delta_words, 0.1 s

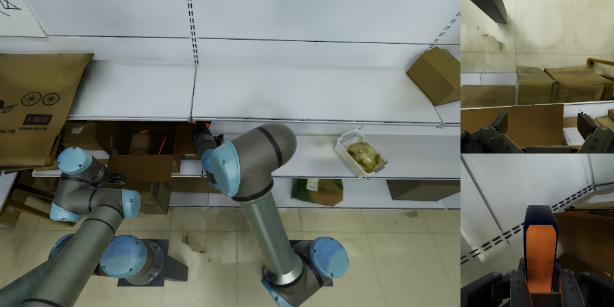R -133 880 658, -30 36 88, -38 80 -46, 35. L -453 888 361, -15 97 20, -99 -15 -3, 88. Camera 1193, 2 87 48, 100 -2 0

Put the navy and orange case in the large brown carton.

R left 79 up 5 away 3 tipaway 2 ccw 6 tipright 1 close 35 L right 0 tipaway 0
